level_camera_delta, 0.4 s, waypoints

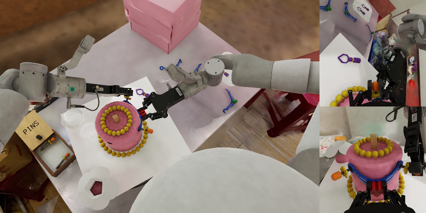R -50 625 263, -87 17 -47, -47 2 88, 22. L -101 593 318, 81 55 19, 58 -76 -29, 13. Camera 897, 0 91 42, 100 0 0

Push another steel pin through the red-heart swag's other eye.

R500500500499499501487 L499499499500500500487
